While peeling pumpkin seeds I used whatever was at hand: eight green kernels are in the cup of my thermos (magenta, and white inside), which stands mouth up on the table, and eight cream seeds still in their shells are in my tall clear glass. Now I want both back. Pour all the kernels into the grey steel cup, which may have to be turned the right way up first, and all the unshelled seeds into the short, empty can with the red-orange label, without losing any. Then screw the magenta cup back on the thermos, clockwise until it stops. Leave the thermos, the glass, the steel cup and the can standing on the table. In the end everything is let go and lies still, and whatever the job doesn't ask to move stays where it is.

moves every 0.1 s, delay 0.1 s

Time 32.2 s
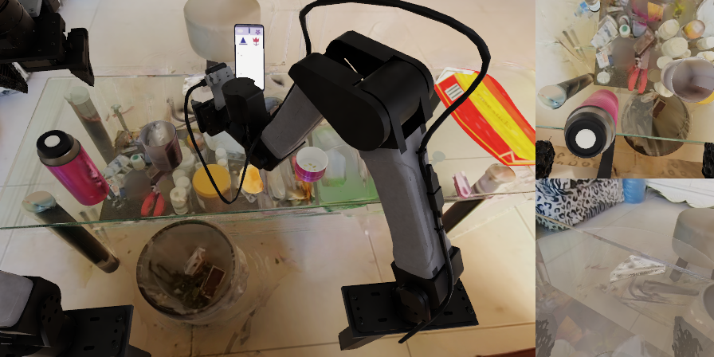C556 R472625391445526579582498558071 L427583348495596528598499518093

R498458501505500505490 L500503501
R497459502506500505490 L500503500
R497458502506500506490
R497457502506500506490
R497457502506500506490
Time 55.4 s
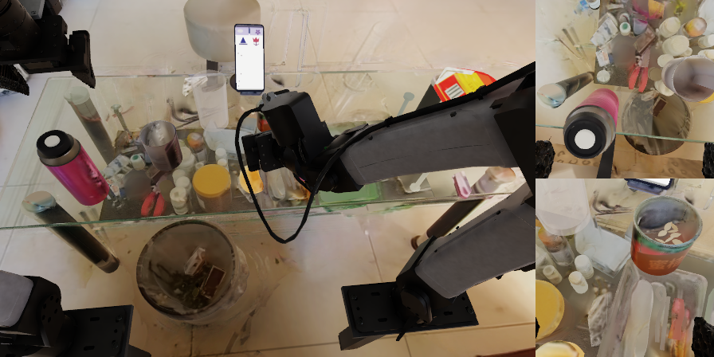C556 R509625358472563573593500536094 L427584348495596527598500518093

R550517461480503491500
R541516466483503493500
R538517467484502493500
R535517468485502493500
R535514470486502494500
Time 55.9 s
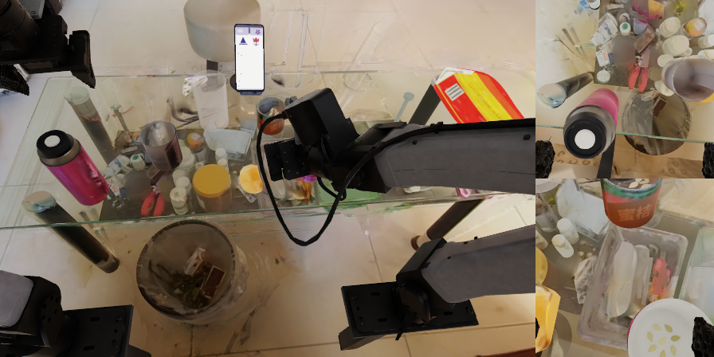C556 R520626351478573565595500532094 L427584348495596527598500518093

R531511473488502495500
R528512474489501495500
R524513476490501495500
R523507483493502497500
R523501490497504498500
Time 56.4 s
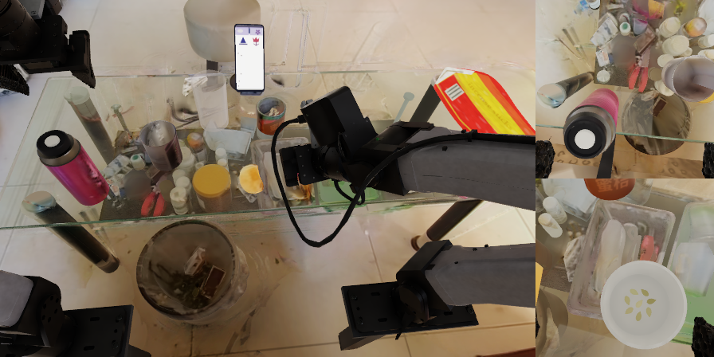C556 R526625347481577561595500530094 L427584348495596527598500518093

R520501491498503498500
R515504489497501498500
R513509488496500497500
R513510487496500497500
R513510487496500497500
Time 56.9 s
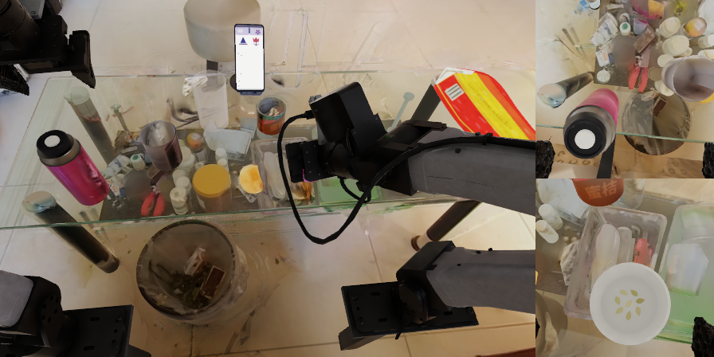C556 R528623348482576563596501527094 L427584348495596527598500518093

R512509488496500497500
R510507491496500497500
R506506493497499498500
R503504495
R501502497
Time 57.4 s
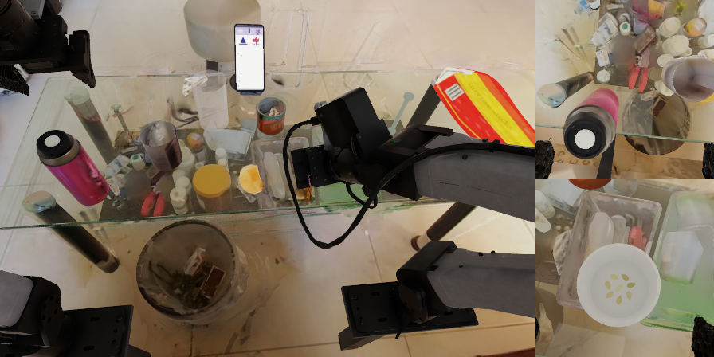C556 R531626345484578560596500527094 L427584348495596527598500518093

hold
hold
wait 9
R494499507502499502500
R489499513504498504500
R486506520505498504500
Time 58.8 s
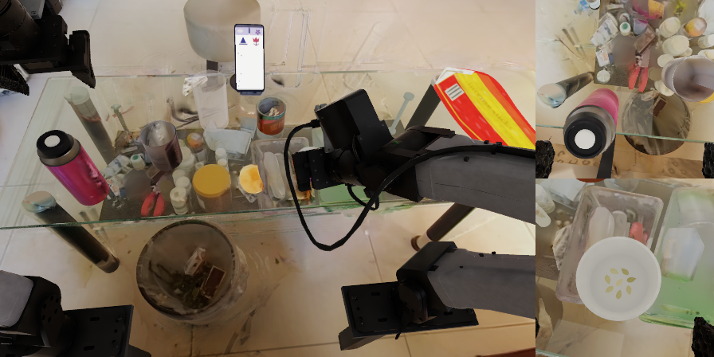C556 R531626345483578560596500528094 L427584348495596527598500518093

R485513525506498504500
R487520526505498503500
R488520527505499503500
R489518525504499502500
R491517522503500502500
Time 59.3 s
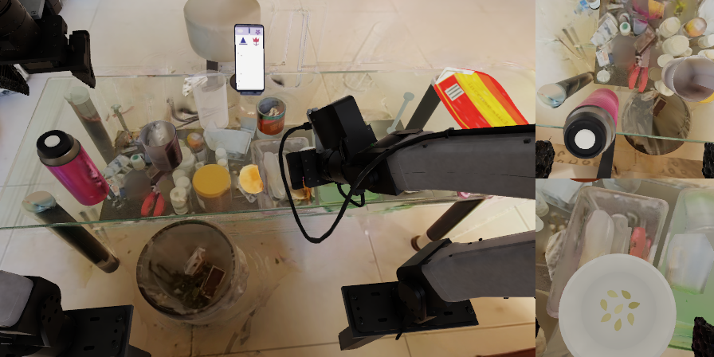C556 R529635352483578560596499528094 L427584348495596527598500518093

R496513515502501501500
R499510510501501500500
R498504507
R498503505
R497502505
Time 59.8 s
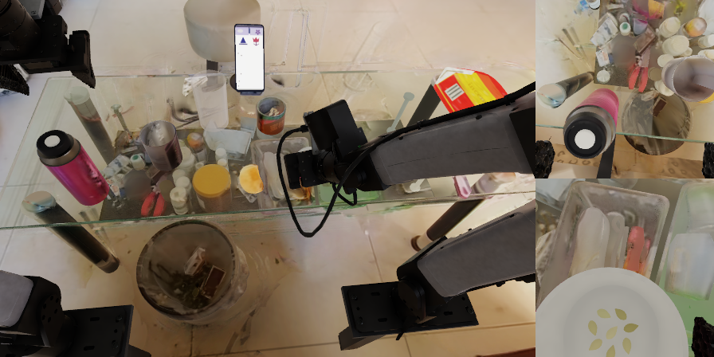C556 R529639354484579559596499527094 L427584348495596527598500518093

R497502504
R497502504
R497502504
R498502503501500500460
R498500503501500501460
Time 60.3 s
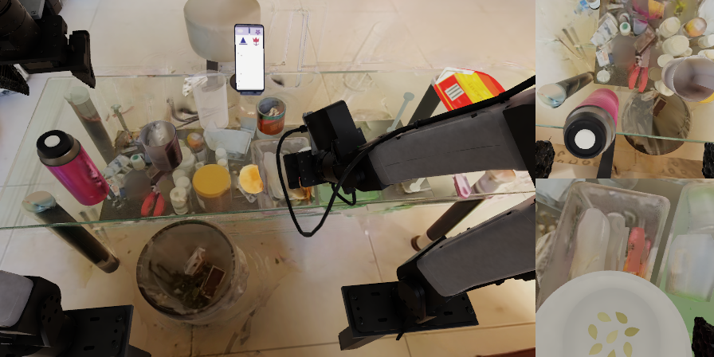C556 R529640355484579560596499527075 L427584348495596527598500518093

R498499502501500501460
R499499501500500500460
R499499501500500500460
R499499500500500500460
R499496500
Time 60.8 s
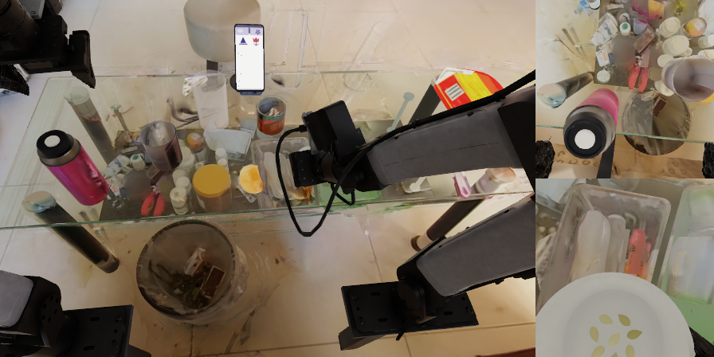C556 R529640355484578560596499527067 L427584348495596527598500518093

R499492500
R499481500
R499470500
R499465500
R500467499
R503481496
R504492494497500498490
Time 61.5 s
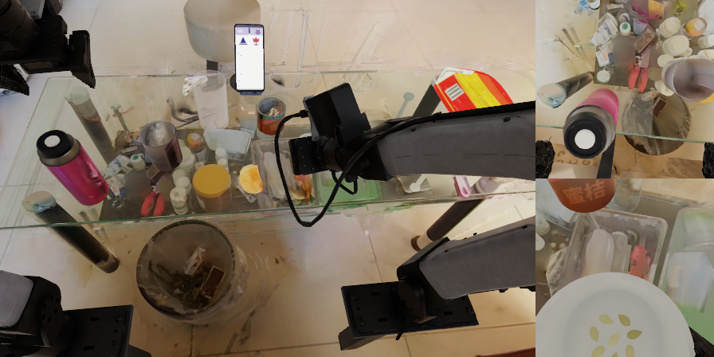C556 R528631356483577561596500527067 L427584348495596527598500518093

R503495494497500498490
R502494497
R501492498
R500491499
R500491500
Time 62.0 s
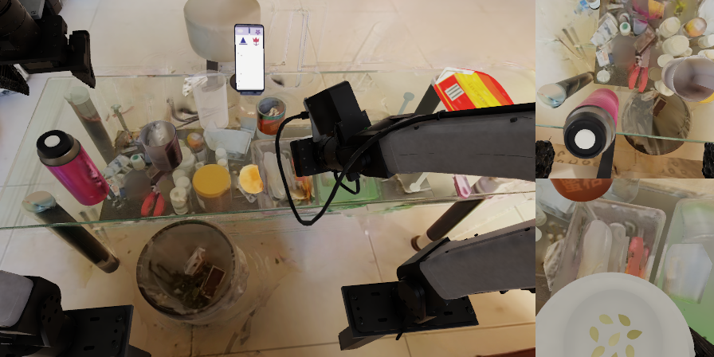C556 R528631355484579559596499527067 L427584348495596527598500518093

R500494500
R501498499
hold
hold
hold
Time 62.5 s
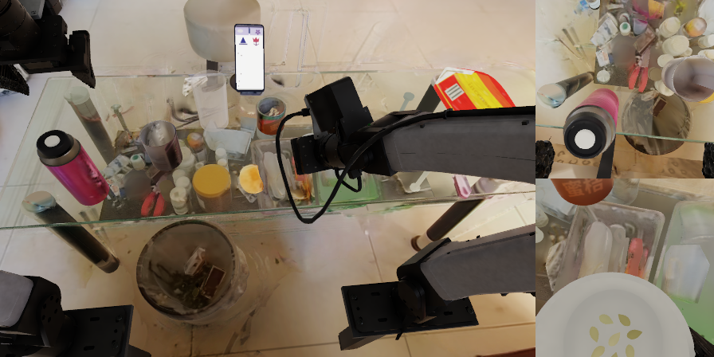C556 R529629355484579559596499527067 L427584348495596527598500518093

hold
R495502495494500503490 L507495508507500496500
R491505488487499505490 L514491515513501492500
R484497489481499510490 L522487518520502489500
R479491490477500513490 L528484519525503486500
R475485493475501515490 L532483517527504485500
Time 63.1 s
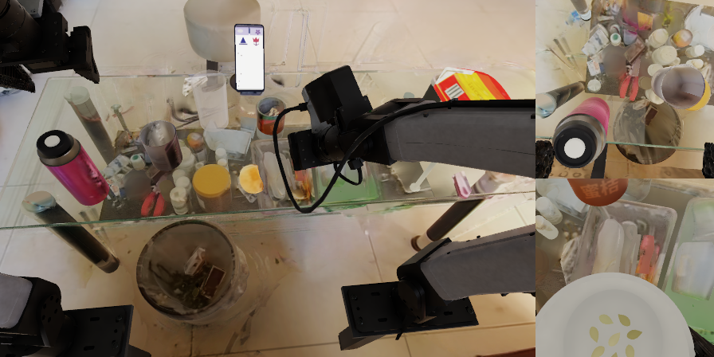C556 R524624355477582552595509528067 L429583349501593538598491517093

R473485492474501515490 L535482517528506485500
R474485491473501515490 L536481517528506485500
R475485491472501516490 L535479517528506485500
R484496489477501511490 L527480517522505488500
R483495489477501511490 L526478516523505487500
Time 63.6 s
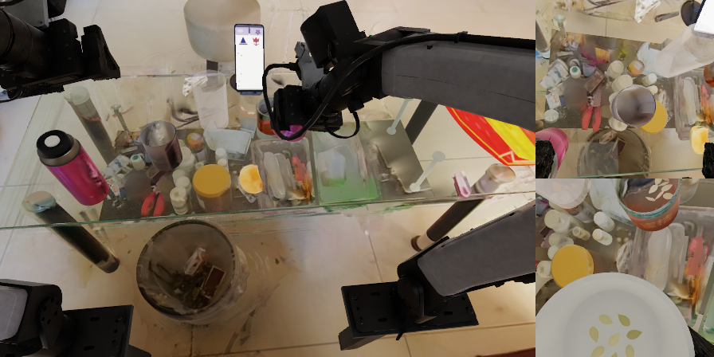C556 R514611359460585535591533525067 L439581350516578560596474507093

R480492489476501512490 L527478515524505487500
R475483495475501515490 L531478510526507485500
R473478497475501516490 L532472510529508484500
R473479494474500517490 L531468510530507484500
R473481492472499517490 L531467509531508484500
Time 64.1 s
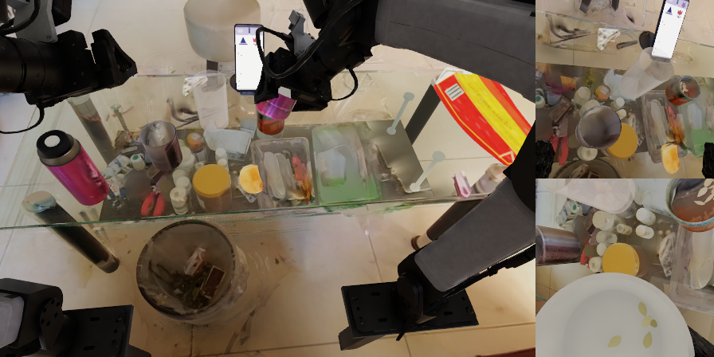C556 R505599361445581520584552517067 L447579350529559575592462494093

R473482490472499517490 L531465508531508483500
R472482490472498517490 L529463506531508483500
R471481489472498517490 L527460503532508483500
R470481489471498517490 L526458500533508483500
R469481487471497517490 L524457496533507482500
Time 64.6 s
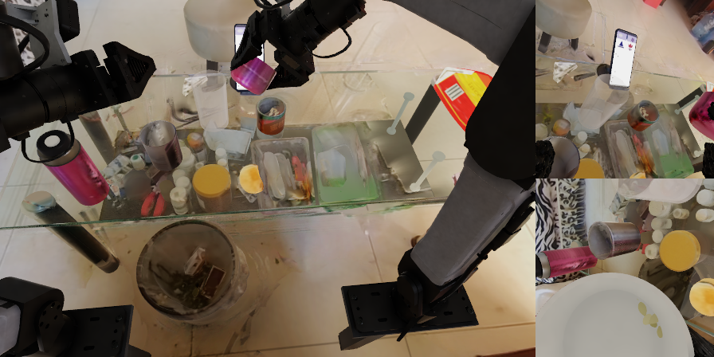C556 R494586362429571502571571507067 L456577350542531585585453476093

R467480485471496517490 L522455494533507482500
R464481482473495516490 L519456492532507482500
R461480481475494515490 L516458490531506483500
R466487480479494512490 L512461490526505486500
R467491480481494510490 L511464489523505488500
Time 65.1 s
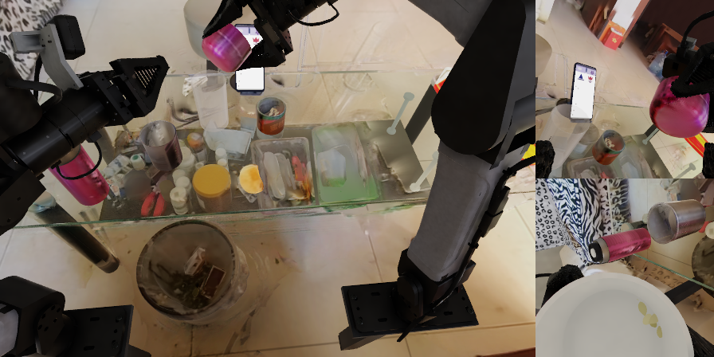C556 R483575360418555487556583495067 L462574347550501586575449457093

R471495482482494508490 L508468489520504489500
R472495485484494507490 L508477489517504490500
R473497488486495507490 L507482490514503492500
R479501490488496505490 L505483493511502493500
R483503493490496504490 L504487494508502495500
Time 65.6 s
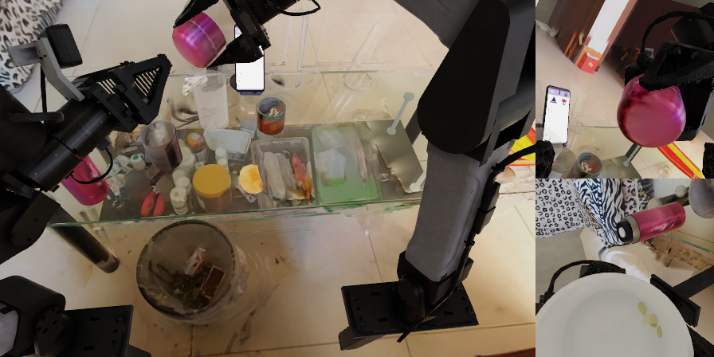C556 R476570354415548478551585488067 L465569344554485583569451447093

R485505495493496503490 L503493496506502496500
R486506496494496503490 L504499497503502498500
R486507495494496502490 L505502497502502499500
R486507496494497502490 L505501497
R487507496494497502490 L506503497502502499500
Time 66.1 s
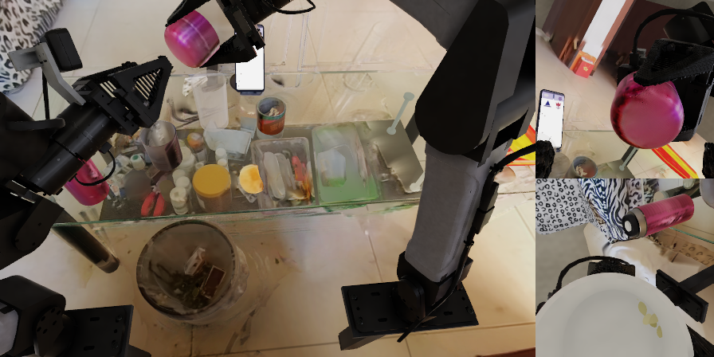C556 R475569353415547477550586488067 L465570344554484582568451446093

R487508496494497501490 L505502497
R488508498495497502490 L504498498502502499500
R489508498495497502490 L502495498503501498500
R490509499495497501490 L502494498503501498500
R490508499495497502490 L502494498503501498500
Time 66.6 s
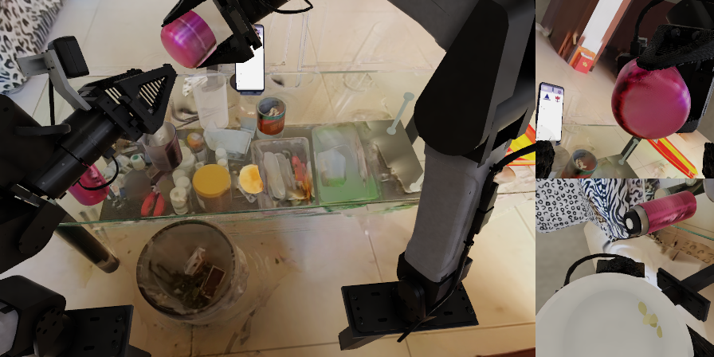C556 R474569352415547476550586488067 L466572343555485582568450446093

R490509499495497501490 L502494498503501498500
R492509499495498501490 L502495498503501499500
R494505499497498501490 L502497499
R497500499 L501498499
hold
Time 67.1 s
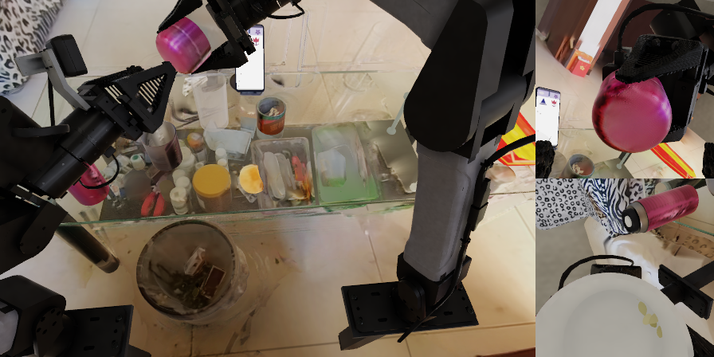C556 R472571352415545472550585485067 L466571343555482581567451444093

hold
hold
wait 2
L501497503501499499500
L501494506503497498500
L505493511503497498500
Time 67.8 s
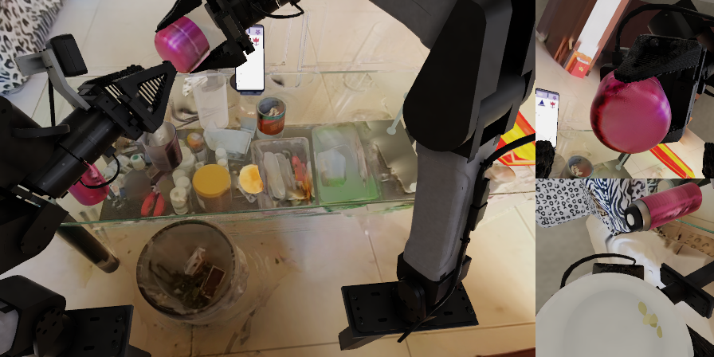C556 R471571352415544472550586485067 L467570343556481581566451443093

L507490514503497498500
L507487517503497499500
L507480518504497498500
L507475518506497498500
L507478517505497498500
